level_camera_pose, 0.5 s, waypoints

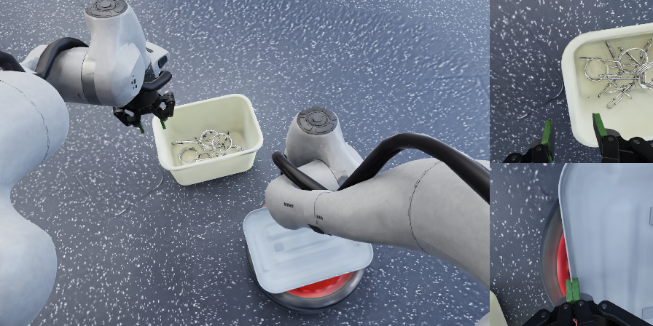R 122 844 357, 0 100 0, 27 0 -96, 1. L -230 744 513, 0 100 -1, 97 0 26, 49. Camera 957, 0 88 48, 100 0 0
R530711339500600500527500404001 L443686378500600499597500526049

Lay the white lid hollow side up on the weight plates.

R530709339500600500527500404024 L442686378500600499597501526048
